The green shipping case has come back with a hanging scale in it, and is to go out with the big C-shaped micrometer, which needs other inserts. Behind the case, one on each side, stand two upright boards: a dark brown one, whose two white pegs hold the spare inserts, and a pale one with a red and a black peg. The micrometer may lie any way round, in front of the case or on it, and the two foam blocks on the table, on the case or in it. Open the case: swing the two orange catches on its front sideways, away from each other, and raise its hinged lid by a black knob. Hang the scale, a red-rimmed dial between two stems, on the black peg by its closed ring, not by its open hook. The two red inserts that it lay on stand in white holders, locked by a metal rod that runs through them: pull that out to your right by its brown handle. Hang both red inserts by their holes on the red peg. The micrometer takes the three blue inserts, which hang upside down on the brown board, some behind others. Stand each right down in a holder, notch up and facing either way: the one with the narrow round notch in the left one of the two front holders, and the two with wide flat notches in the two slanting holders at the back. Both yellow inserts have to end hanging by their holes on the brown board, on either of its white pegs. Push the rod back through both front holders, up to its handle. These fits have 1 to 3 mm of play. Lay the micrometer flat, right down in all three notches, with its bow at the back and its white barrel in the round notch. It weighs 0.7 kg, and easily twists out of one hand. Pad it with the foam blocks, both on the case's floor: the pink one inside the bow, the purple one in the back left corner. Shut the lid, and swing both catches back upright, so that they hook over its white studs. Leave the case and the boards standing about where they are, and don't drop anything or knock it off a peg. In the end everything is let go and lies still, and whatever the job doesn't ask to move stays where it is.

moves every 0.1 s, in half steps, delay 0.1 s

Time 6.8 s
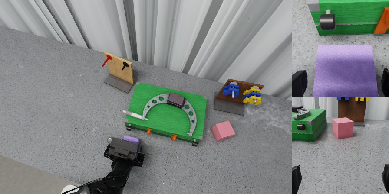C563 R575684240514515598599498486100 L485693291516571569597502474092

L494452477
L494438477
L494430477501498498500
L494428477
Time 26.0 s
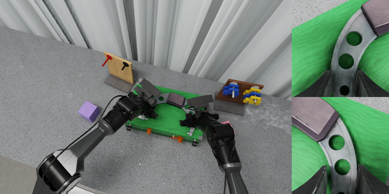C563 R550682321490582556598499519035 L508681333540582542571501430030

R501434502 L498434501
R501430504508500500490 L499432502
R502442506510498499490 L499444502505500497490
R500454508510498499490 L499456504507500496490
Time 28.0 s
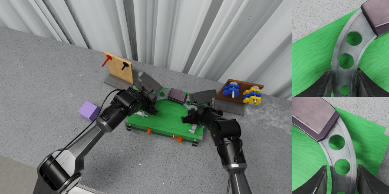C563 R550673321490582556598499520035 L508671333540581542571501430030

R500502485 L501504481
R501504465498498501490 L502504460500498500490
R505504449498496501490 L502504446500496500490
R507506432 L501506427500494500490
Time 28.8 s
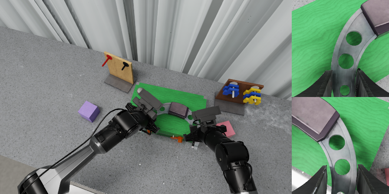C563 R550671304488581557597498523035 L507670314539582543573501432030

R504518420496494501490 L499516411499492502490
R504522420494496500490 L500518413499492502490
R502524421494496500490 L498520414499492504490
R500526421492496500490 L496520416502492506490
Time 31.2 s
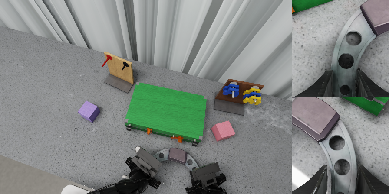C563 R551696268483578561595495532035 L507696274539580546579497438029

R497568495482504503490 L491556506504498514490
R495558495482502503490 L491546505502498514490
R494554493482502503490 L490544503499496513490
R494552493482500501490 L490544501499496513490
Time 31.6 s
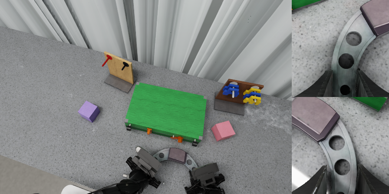C563 R551700269484578561595496531035 L508699275539579547578498438029

R496550493482500501490 L492544500499496513490
R496550493482500501490 L492542500499496513490
R496550493482500501490 L492542500499496513490
R495544491485500500490 L492538500499496513490
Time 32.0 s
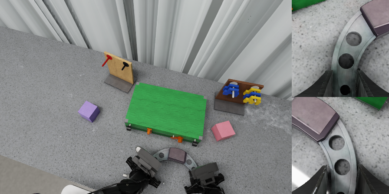C563 R551701269484578560595497531035 L508700276539579547578498438029

R495542491484500500490 L491538498499498513490
R495542491484500500490 L491538498499498513490
R497542488484500500490 L491536498499498511490
R495544489484500500490 L491536496499498511490
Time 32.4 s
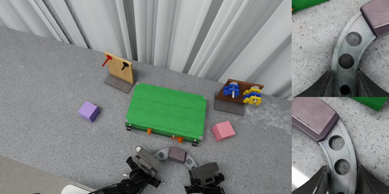C563 R552701269484578561595496530035 L508700276539579548579499438029

R495542491484500500521 L491536496497498511523
R497542490484500500521 L491536496497498511523
R498544492482500501515 L489536497499498513516
R499542488482498501500 L482524503501498512500
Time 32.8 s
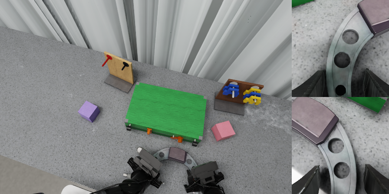C563 R552701271484577561595496530053 L509701275539579547579497438050

R498538486484498500500 L480524503501498512500
R498536484484498500500 L480522503501496512500
R499508482484498500500 L480494503501496512500
R500478477484498500500 L482468501499496511500
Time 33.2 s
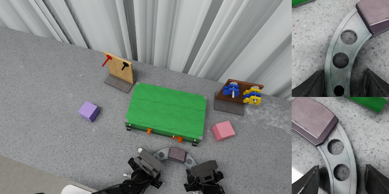C563 R551702271484578561595496530054 L509701275539579547578498438051

R501464473482500501500 L481444499498500509500
R502466470481500499500 L486420502497502503500
R504486470481500499500 L487424512489510489500
R505500472481498497500 L484438519479514477500
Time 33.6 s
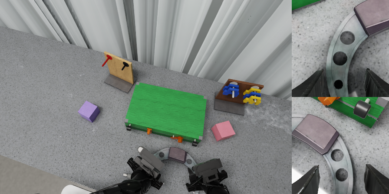C563 R551690271483577562595497530054 L508695274537582544578498438051

R504518476481498497500 L486456526481518466500
R503528479481500499500 L495466526485518459500
R503534481481500499500 L501470527498514453500
R503534481481500499500 L503466528508510450500
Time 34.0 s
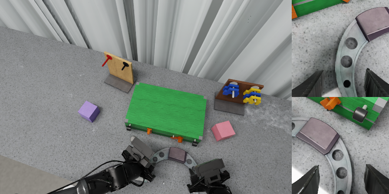C563 R551687270483577562595497530054 L505691277551580530572479434051

R503534481481500499500 L504458538529500453479
R503534481481500499500 L502452547545490453479
R504532484485500498500 L503452549547486460489
R502524491489500499500 L503454541539486475500
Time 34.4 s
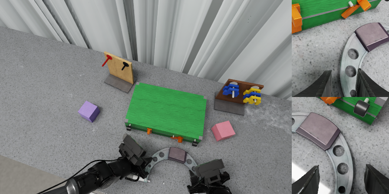C563 R551689269483580558595498530054 L504690282566565537566472430031

R501516496494500500500 L502452539541484483500
R501510496 L498454546548474493500
R501506496 L490458556554468502500
R499504496 L489472561549466512500
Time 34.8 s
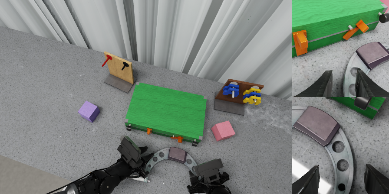C563 R552691268484581556595498530054 L505686285569551552568481429030

R499504498 L493484560540470516500
L502488553526480512500
L508488545518488506500
L506486531513494501500
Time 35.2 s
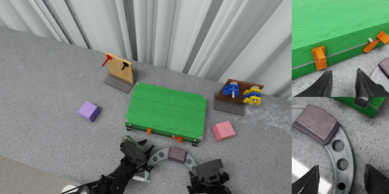C563 R552691268484582555595499530054 L506686292558546567577498436030

L502482522510496499500
L497478519510496497500
L494476518510494497500
L494476518510496497500
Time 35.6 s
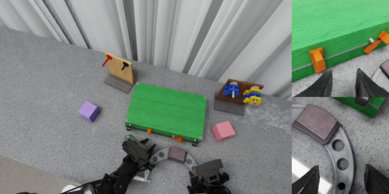C563 R552691268484582555595499530054 L507687293557546568577499436030

L494476518510496497500
L496480516510496497500
L498484509508498498500
L499490504
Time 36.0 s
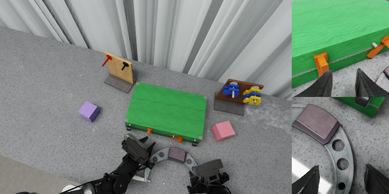C563 R552691268484582555595498530054 L507685295557544570578500437030

L499494502
hold
hold
hold
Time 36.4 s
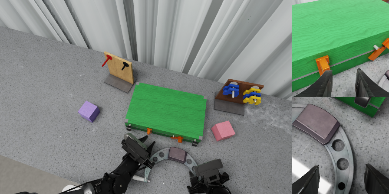C563 R552691268484582555595498530054 L506685295556543571578501437030

hold
L506502509500500500469
L513508517500498500469
L519512524500498500485
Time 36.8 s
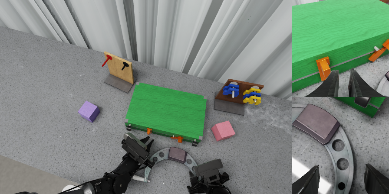C563 R552691268484582555595498530054 L507684296557542571578500437007

L521522525
L519524526
L519524526
L504520522
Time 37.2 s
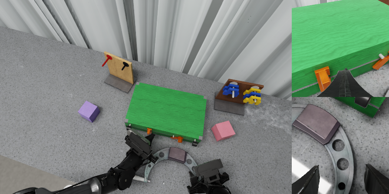C563 R552691268484582555595498530054 L510686301556541572579501439000

L486516516
L472512512
L462512506
L458512505
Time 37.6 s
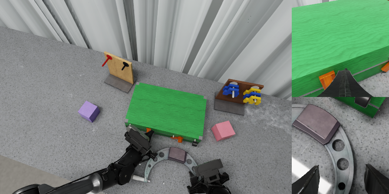C563 R552691268484582555595498530054 L508687304556541572578501438000

L456512507
L453512502
L451510494
L452500475
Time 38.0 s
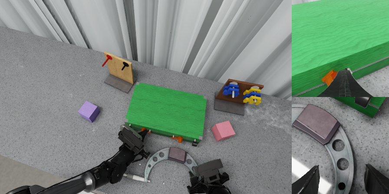C563 R552691268484582555595499530054 L501688305557542571578501437000

L452490461
L461488461
L470492466497498503500
L484504477497500505500
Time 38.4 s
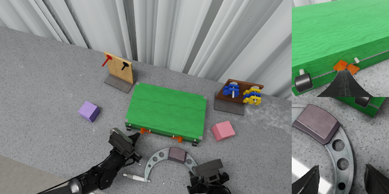C563 R552691268484582555595499530054 L494685301556540572579501438000

L492512486495500505500
L495516491495500505500
L497516490495500505500
L500516492
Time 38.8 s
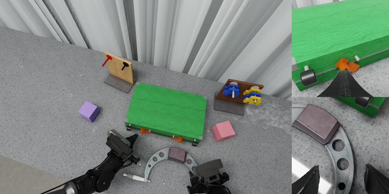C563 R552691268484582555595499530054 L493684299555541573579501439000

L500514492
L498512494
L499512496
L499508498
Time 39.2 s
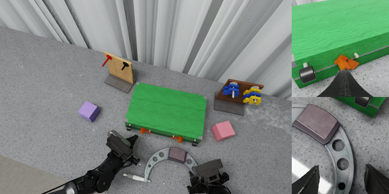C563 R552691268484582555595499530054 L493685298555542572579501439000

L499504498
L500504500
hold
hold
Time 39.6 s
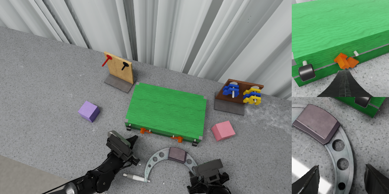C563 R552691268484582555595499530054 L493685298555543572579501439000

hold
L487492497502486499540
L474482497501472498540
L454466498503452497538
L440450501507438496518
L445454512507440496505
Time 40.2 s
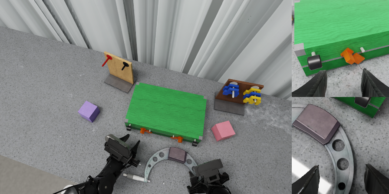C563 R552691268484582555595499530054 L489684297543543579588501452046

L456470520506448498500
L478490525506470498500
L498506525505490503500
L509506518
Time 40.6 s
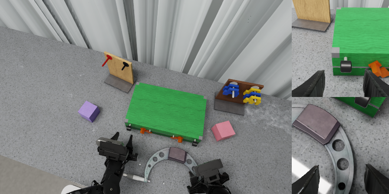C563 R552691268484582555595499530054 L481680299520541589598500478049

L512500513
L513496509504504499500
L514496507504506499500
L514496507504506499500
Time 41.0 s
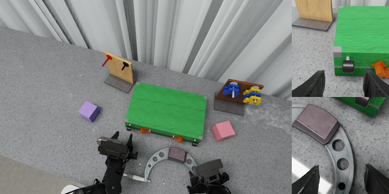C563 R552691268484582555595499530054 L481681300519541589598501479049

L514496507504506501500
L512496505
L507498502
hold
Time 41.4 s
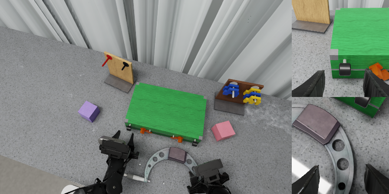C563 R552691268484582555595499530054 L483680301520539590597501477049

hold
hold
hold
L505512517
L509526533
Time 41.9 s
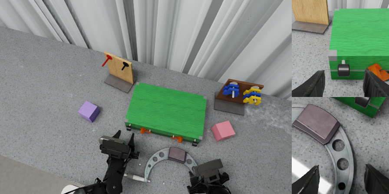C563 R552691268484582555595499530054 L483680301521539590597501477049

L511530541
L512528538
L510518530
L506512523
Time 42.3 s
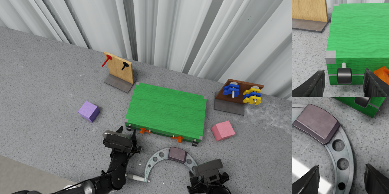C563 R552691268484582555595499530054 L485686307521540589597502476049

L502502514
L500496506
L497492503
L496492501
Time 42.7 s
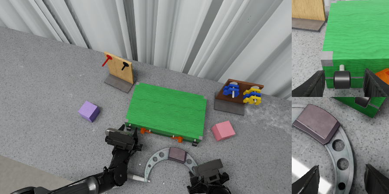C563 R552691268484582555595499530054 L486688310521540589597502475049

L496492501
L496492501
L496492501
L496492501
L496494501
L496494501
L496494501
L496494501
L498496501
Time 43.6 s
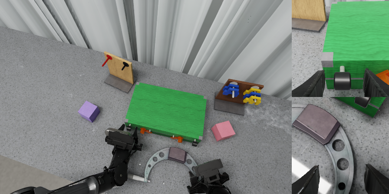C563 R552691268484582555595499530054 L486688310521540589597502476049

L498496501
hold
hold
hold
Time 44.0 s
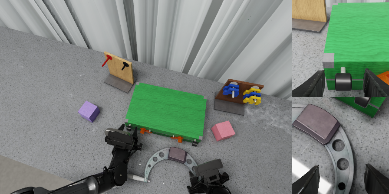C563 R552691268484582555595499530054 L485687310521540589597501477049

hold
hold
L500500500500500500460
L500500500500500500460
L500500500500500500475
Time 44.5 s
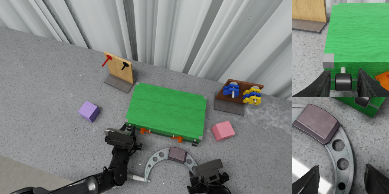C563 R552691268484582555595499530054 L485687310521540589597501477026

L500500500500500500492
L502500499500500500492
L502500499500500500492
L501472504506500498490
L503444510510500497490
L505420517514500496490
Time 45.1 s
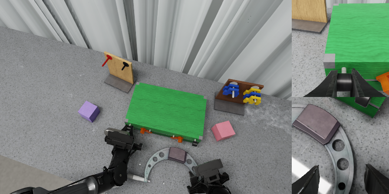C563 R552691268484582555595499530054 L485686310521539590597501477018

L505408526517500495490
L506406531517500495490
L508410537517500495490
L511414543517500495490
